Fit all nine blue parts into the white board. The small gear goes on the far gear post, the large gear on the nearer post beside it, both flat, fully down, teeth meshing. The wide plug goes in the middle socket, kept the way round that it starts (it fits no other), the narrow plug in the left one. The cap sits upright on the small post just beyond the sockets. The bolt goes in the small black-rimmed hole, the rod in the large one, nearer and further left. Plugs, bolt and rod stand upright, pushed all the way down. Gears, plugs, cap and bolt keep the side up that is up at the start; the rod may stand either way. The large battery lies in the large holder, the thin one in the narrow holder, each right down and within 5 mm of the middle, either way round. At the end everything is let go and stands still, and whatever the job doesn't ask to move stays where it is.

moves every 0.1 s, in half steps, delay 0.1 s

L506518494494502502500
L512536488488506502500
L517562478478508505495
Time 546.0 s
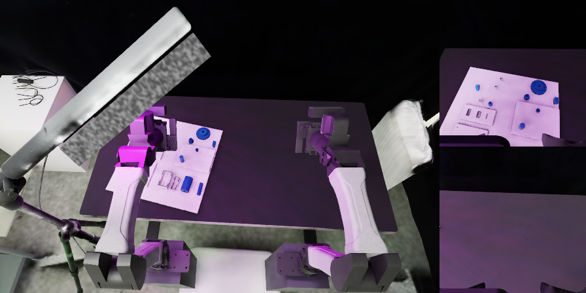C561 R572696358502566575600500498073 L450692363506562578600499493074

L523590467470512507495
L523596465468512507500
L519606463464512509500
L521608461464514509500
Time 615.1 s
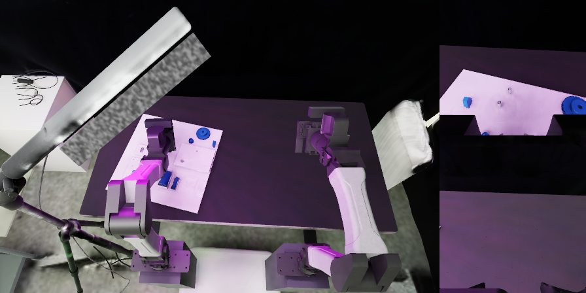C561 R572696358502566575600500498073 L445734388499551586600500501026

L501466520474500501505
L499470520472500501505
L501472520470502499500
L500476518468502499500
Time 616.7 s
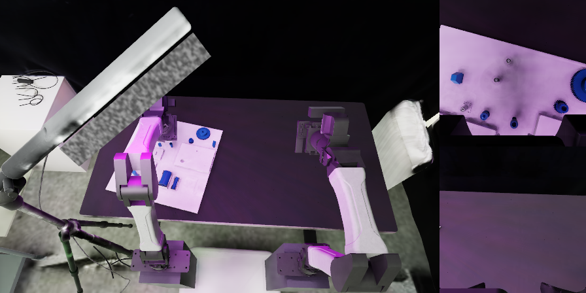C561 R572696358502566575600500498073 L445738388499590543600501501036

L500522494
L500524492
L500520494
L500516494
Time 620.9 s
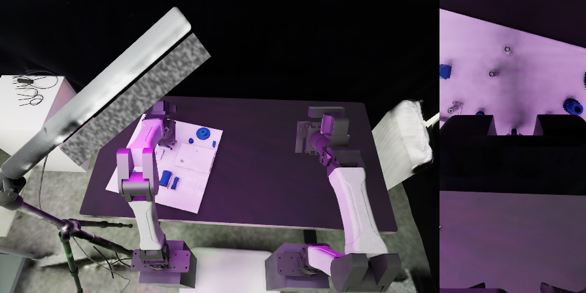C561 R572696358502566575600500498073 L444746385499593536600500501010

L457432471506484500491
L455450455500482500491
L454466443496482498491
L450472439494480500491
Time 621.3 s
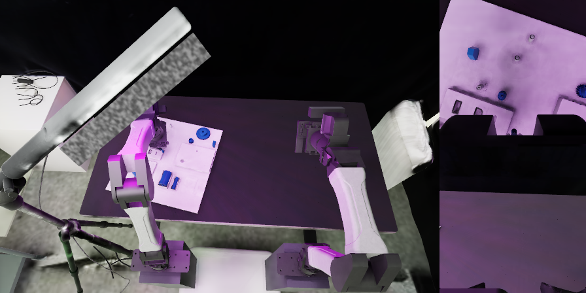C561 R572696358502566575600500498073 L436741378497594533600500508010

L450472439494480500491
L452468443496482500491
L457472451498482500491
L465476461500486502491
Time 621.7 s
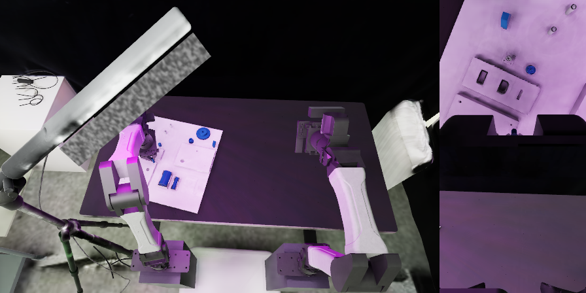C561 R572696358502566575600500498073 L428741368495597525598500518010

L473480467500488502491
L479478473500490502491
L486484482502494502491
L492486494504496504491
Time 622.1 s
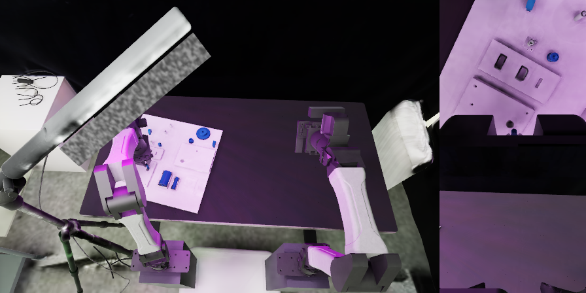C561 R572696358502566575600500498073 L424742362495598520597500523010

L496490498506498504491
L496492504506498504491
L498494502506498502491
L496496504
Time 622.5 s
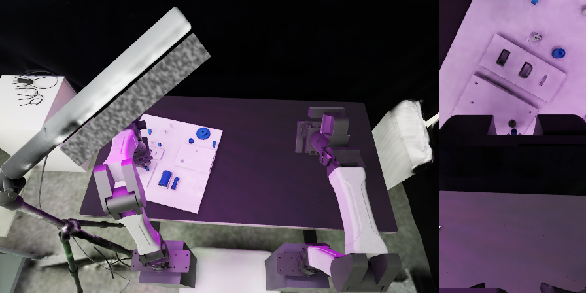C561 R572696358502566575600500498073 L423744361495598520597500524010

L496494502
L496490502
L496488502
L496486504
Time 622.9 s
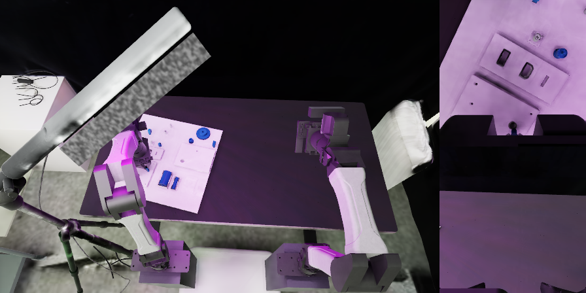C561 R572696358502566575600500498073 L423745361495598520597500524010

L496488504
L496488504
L498488502
L498488502
L500488502
L500492502
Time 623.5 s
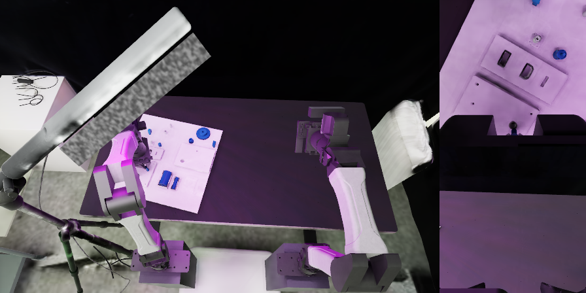C561 R572696358502566575600500498073 L423744361494598521597500524010

hold
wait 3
L498502502
L496506502502498502491
L496512504
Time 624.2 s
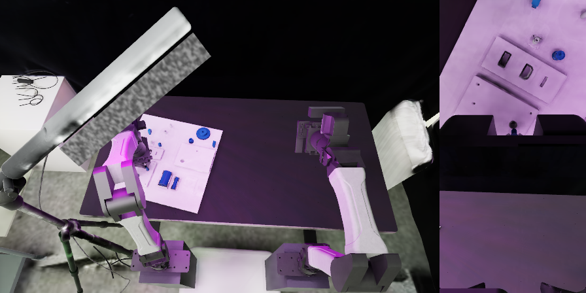C561 R572696358502566575600500498073 L423744362494597522597500524010

L496516502
L498516496
L498516496
L498512494
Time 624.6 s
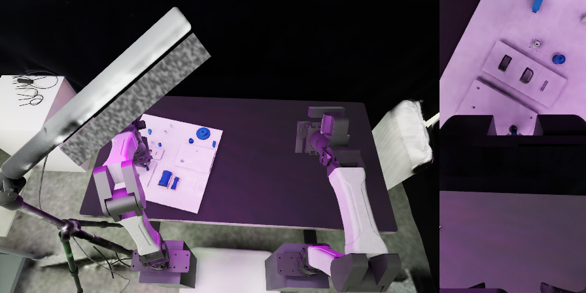C561 R572696358502566575600500498073 L423744362493597524597500525010

L498508494
L498508494
L498508496
L498508494
L498508494
L498508496
L500506498
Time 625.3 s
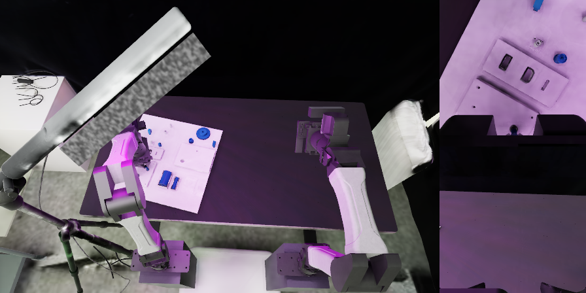C561 R572696358502566575600500498073 L422745362493597524597501525010

L500506498
L500506498
L500506498
L500504500
L500504500
L500504500
L500504500
L500504500
L500504500
L500504500
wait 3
L500504502
L500504504
L500506506
L498506508
L498506508
L498506508
L498504506506502502491
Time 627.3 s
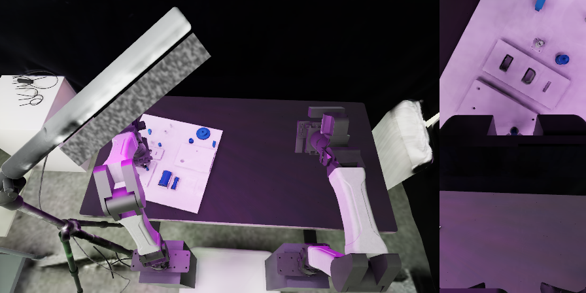C561 R572696358502566575600500498073 L422746362493597523597501525010

L498494506518502503491
L500494502524500505491
L500492502528500507491
L500494500528500507491
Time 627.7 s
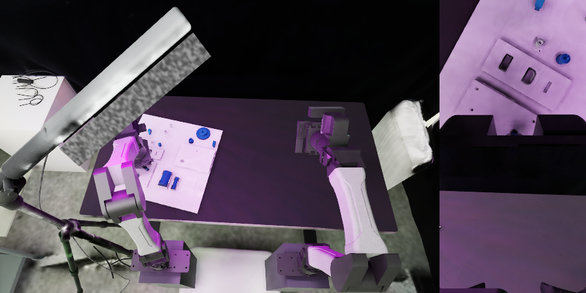C561 R572696358502566575600500498073 L422747362492595530597501525010

L500496498526502507491
L500498498518502503491
L500500498510500502491
hold
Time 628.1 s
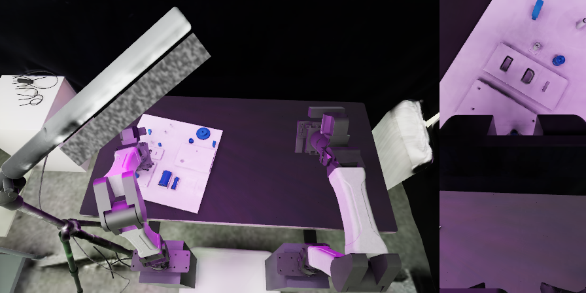C561 R572696358502566575600500498073 L422747362489591541597500526010

hold
hold
hold
L500500498502502500518
L500500498502502500518
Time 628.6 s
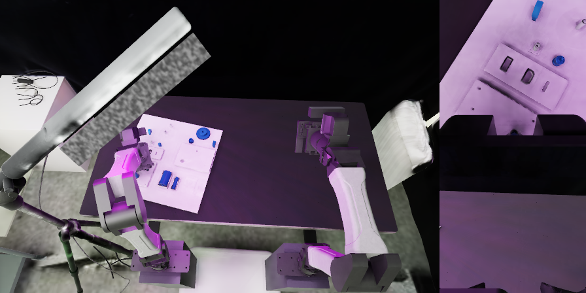C561 R572696358502566575600500498073 L422747362489590541597500526010

L500500500502502500516
L502496498
L502494500
L502494500
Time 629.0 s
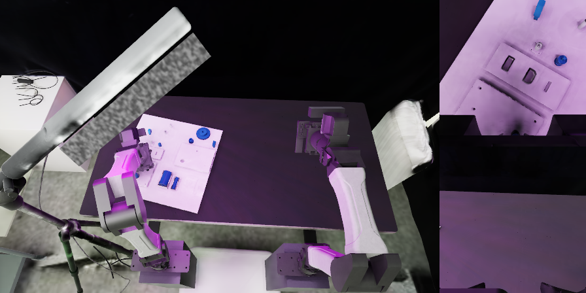C561 R572696358502566575600500498073 L422748362489590542597500526026

L502494500
L502494502
L500462508506502502500
L498430514510500504500
L523416529512506504500
L545412553516512504500
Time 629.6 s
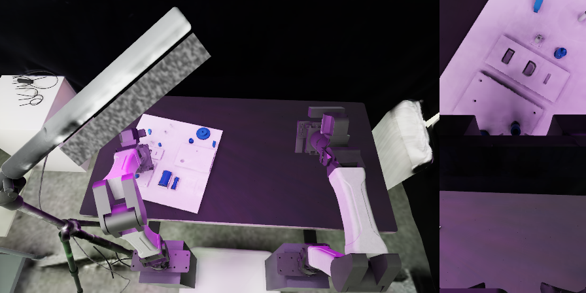C561 R572696358502566575600500498073 L423746359489591539597500526026

L547430551514512504500
L563458544508512502500
L569476540504510500500
L581486546502512500500
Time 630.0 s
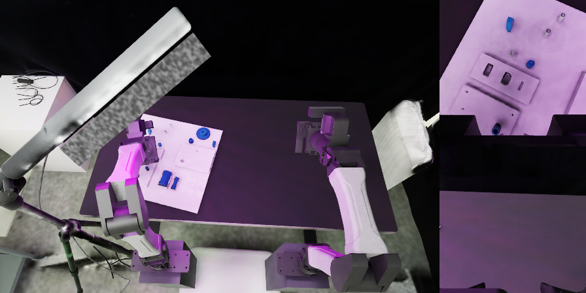C561 R572696358502566575600500498073 L431738364492590543599501517026

L585490550502512500505
L585496546500512500505
L583492544500512500500
L583488546502512500500
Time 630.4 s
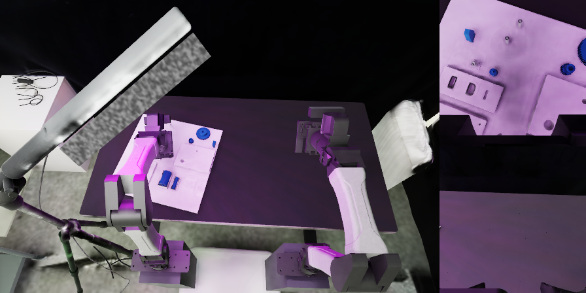C561 R572696358502566575600500498073 L445738370497590543600501507031

L583488548502512500500
L585490546502512500500
L587492546502512500500
L587492544502512500500
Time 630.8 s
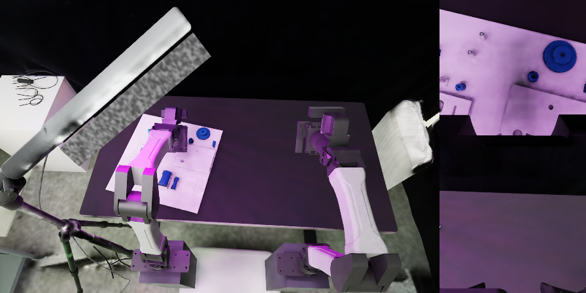C561 R572696358502566575600500498073 L458737375501590543600501497031

L587492544502512500500
L589492544502512498500
L589492544502514498500
L587494542502514500500
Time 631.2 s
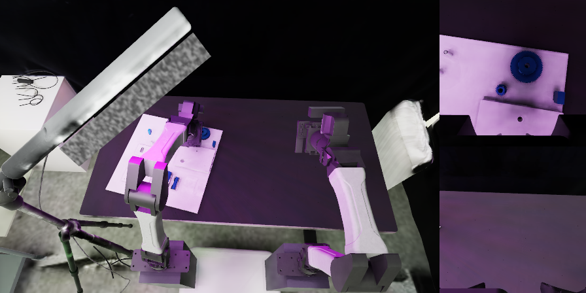C561 R572696358502566575600500498073 L471736381505590543599501487031

L563496530502508500500
L557500526502506500505
L551502525500504500505
L553504527502504500500
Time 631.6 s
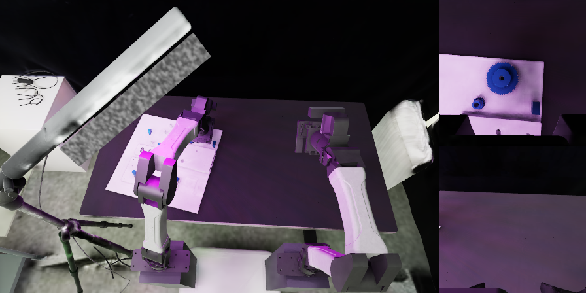C561 R572696358502566575600500498073 L481736385508590542598501480034

L551506523502504498500
L538506517500504500500
L528510513
L522514509
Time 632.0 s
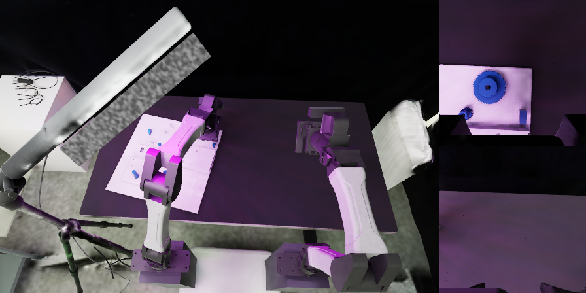C561 R572696358502566575600500498073 L486737387509590542597501477036

L522518507
L522520507500498500500
L520526505
L520530503496498500500
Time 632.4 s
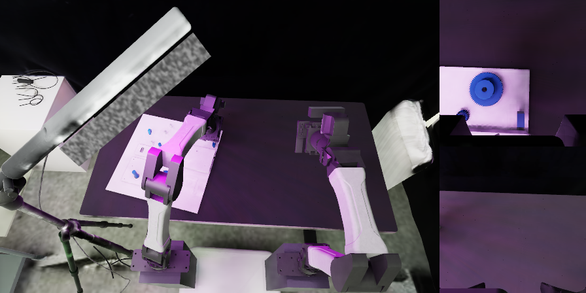C561 R572696358502566575600500498073 L488738387510590542597501477036

L518526503
L516520502
L516514504
L516510504
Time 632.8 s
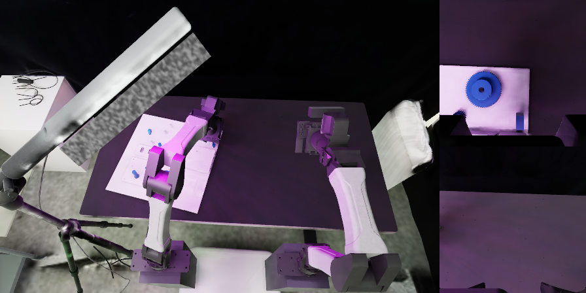C561 R572696358502566575600500498073 L488740387509591541597501477036

L516510504
L516510504
L514508506
L508500508
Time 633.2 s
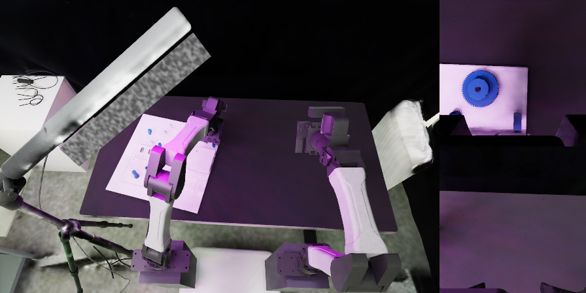C561 R572696358502566575600500498073 L489742387509591540597500477036

L504492510
L500490508
L500494504
hold
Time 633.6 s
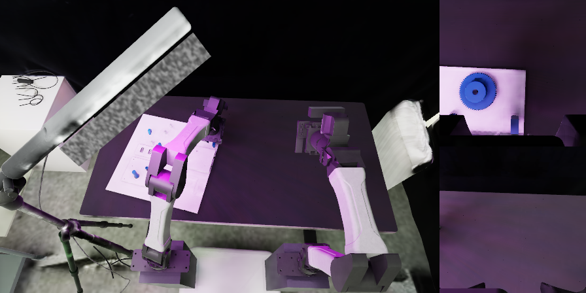C561 R572696358502566575600500498073 L490741388509591541597500478036

hold
L500510506500502500500
L500518510
L500522510500504500500
L498526504
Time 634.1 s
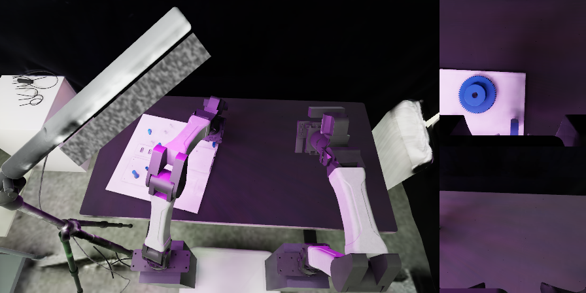C561 R572696358502566575600500498073 L490742389509590542597500478036

L498524502
L496526500496506502500
L494526496494506502500
L492528494496504502500
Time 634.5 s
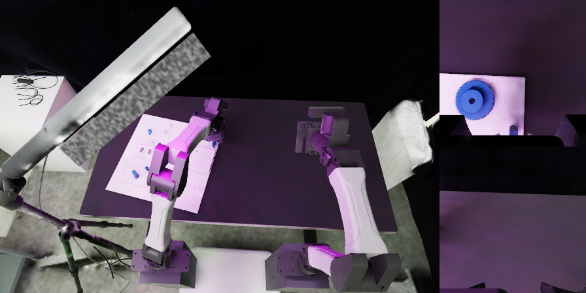C561 R572696358502566575600500498073 L491744390510590542597500477036

L494524498
L492522494
L490524486492504502500
L488524484492504502500
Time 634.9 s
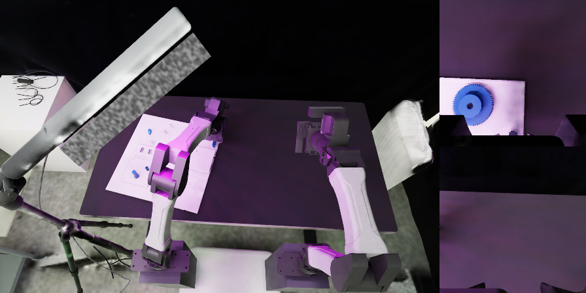C561 R572696358502566575600500498073 L492745392511589544597500477036

L488524484492504504500
L488524484492504504500
L488524484492504504500
L490524484492502502500
L494518488494502502500
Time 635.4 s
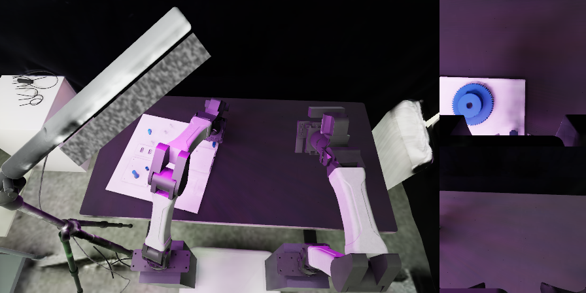C561 R572696358502566575600500498073 L491746391510590543597501476036

L498508492
hold
hold
hold
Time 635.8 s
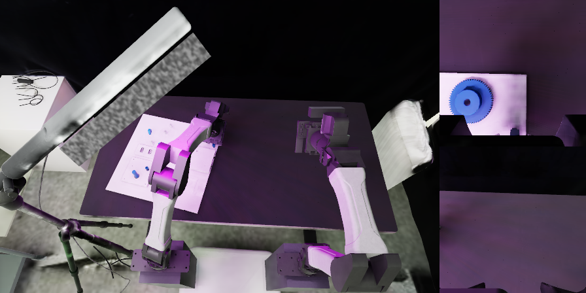C561 R572696358502566575600500498073 L491748390509591541597501475036

L500498498500500498464
L500498498500500500464
L500496500500500500478
L500494502502500500491
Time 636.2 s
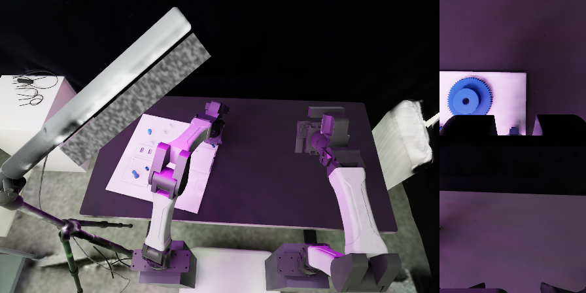C561 R572696358502566575600500498073 L491749389510591541597501475009

L500494504502500500491
L500494502502500500491
L502460508504500498491
L502424514508500496491
L476420511506500494491
L452418515510500490491
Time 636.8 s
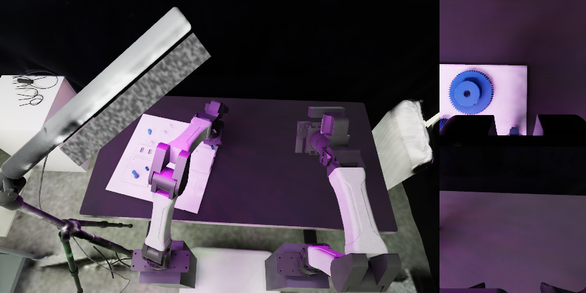C561 R572696358502566575600500498073 L490747387508593537597501475009

L442426512508500492491
L430442508506500492491
L428462498502502492491
L426476490498504492491
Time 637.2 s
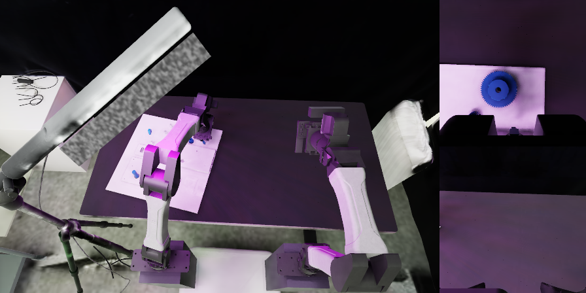C561 R572696358502566575600500498073 L480740389511592538597498477009

L420480490496504492491
L420476492498506492491
L424472494500506490491
L424472496502506490491
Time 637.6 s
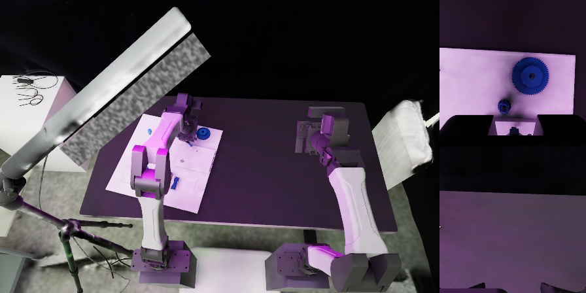C561 R572696358502566575600500498073 L464742387514594531597493478009

L422474498502506492491
L424478500502506492491
L422476500500506492491
L422476504502508492491
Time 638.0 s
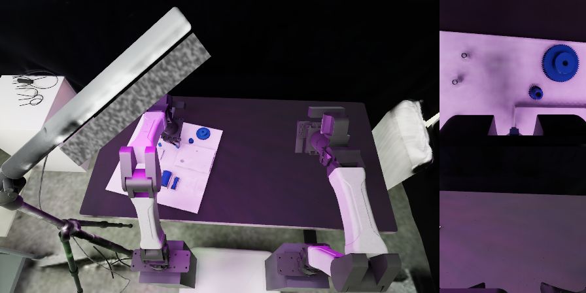C561 R572696358502566575600500498073 L451742384517595527597488478009

L422476512504508492491
L420482514504506494491
L418492510500506494491
L420498508498506494491
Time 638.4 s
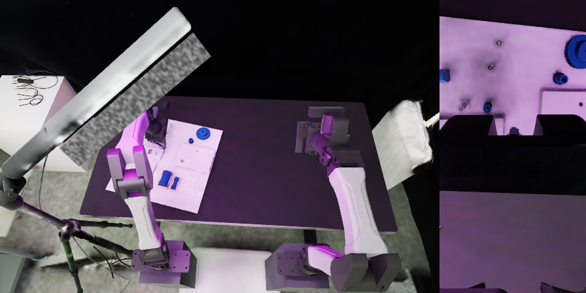C561 R572696358502566575600500498073 L438739383521595524596484478009

L448498513502506496491
L454498515504506496491
L458498513504506496491
L458500513504506496491
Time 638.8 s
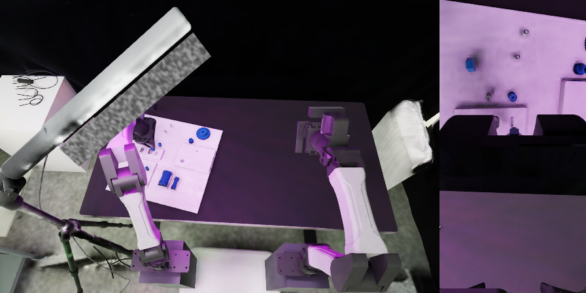C561 R572696358502566575600500498073 L428739382524595521596480478009

L458502511
L466500511
L482506512502502500491
L492510512
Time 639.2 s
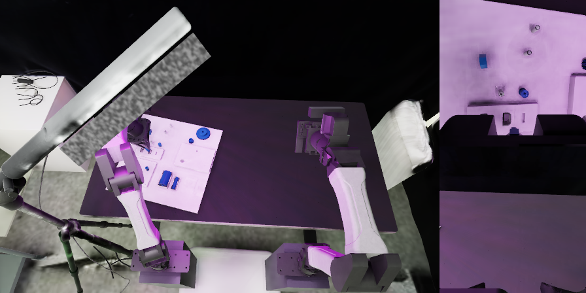C561 R572696358502566575600500498073 L423740381526594520595479477009

L494514510
L494516508
L494520506
L496524500498500498491
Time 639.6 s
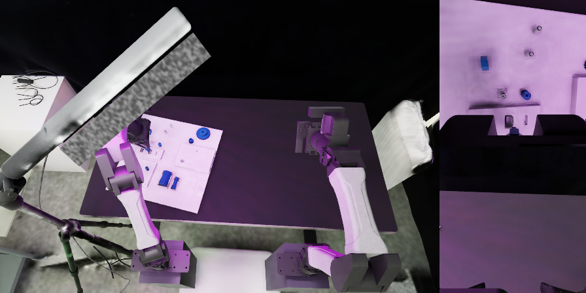C561 R572696358502566575600500498073 L422742382526594521595479476009

L498520496
L496516500
L496514500
L496514500
L496514500
L496514500
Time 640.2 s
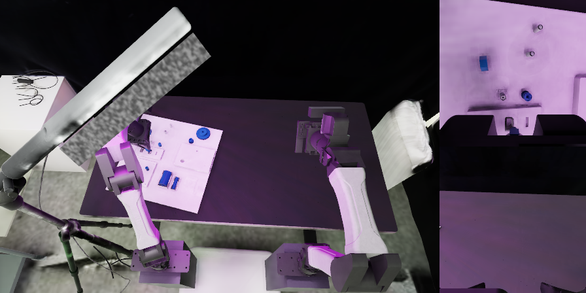C561 R572696358502566575600500498073 L423743382526594520595479476009

L496512500
L496506500
hold
hold
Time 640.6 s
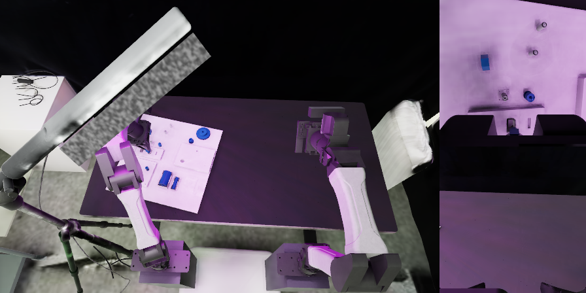C561 R572696358502566575600500498073 L422744382527594519595478476009

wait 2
L500506502
L498510502
L500514502
L502514500
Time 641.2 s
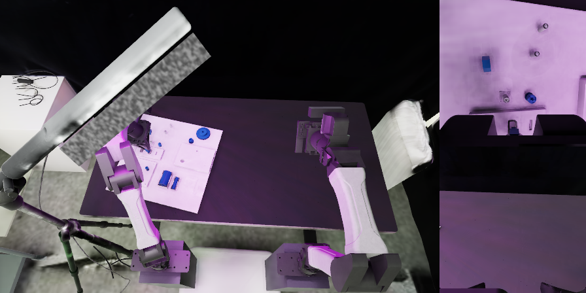C561 R572696358502566575600500498073 L422745383527594520595478476009

L502512500
L502510500
L504502500
L504498500
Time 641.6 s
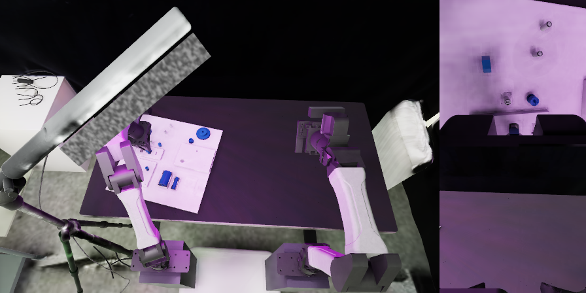C561 R572696358502566575600500498073 L422747383527594520595478476009

L504496500
L504496500
L504496500
L504496500
L504496500
L504496500
L502496500
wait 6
L494502502
L490506502
L490506502498500500491
L490506502
L488506506
L488506508
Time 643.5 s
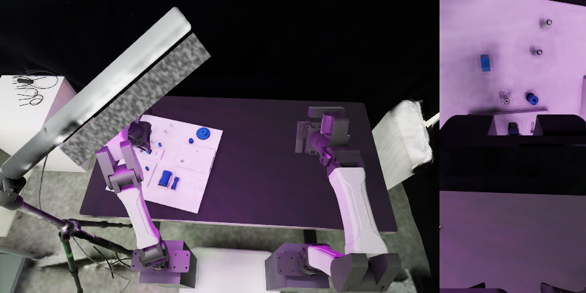C561 R572696358502566575600500498073 L422747382527594518595477477009

L492508512
L496508514
L496508512510500510491
L496508512518500515491
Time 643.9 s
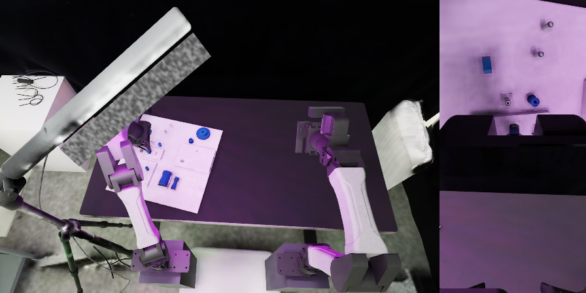C561 R572696358502566575600500498073 L422747383528594519594477477009

L494506504525500521491
L492500502529500527491
L492502500529500529491
L494502500527500529491
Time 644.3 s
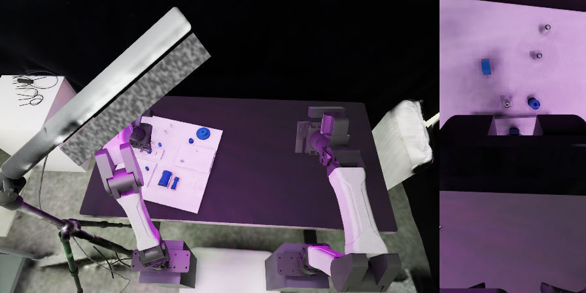C561 R572696358502566575600500498073 L422749383522593531596486475009

L494502498519498523491
L496502498508498516491
L496502496504498510491
L498504496502498508491
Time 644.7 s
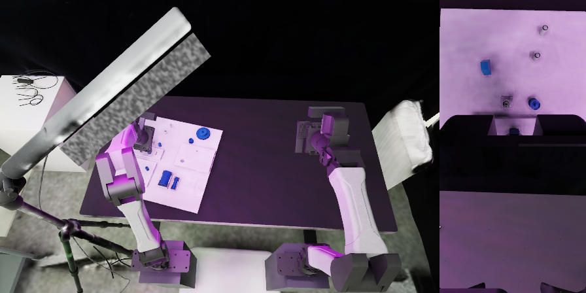C561 R572696358502566575600500498073 L422749383514591540596497473009

L498504496502498508491
L498504496502498508491
L498504496500500506491
L496504496500500506491
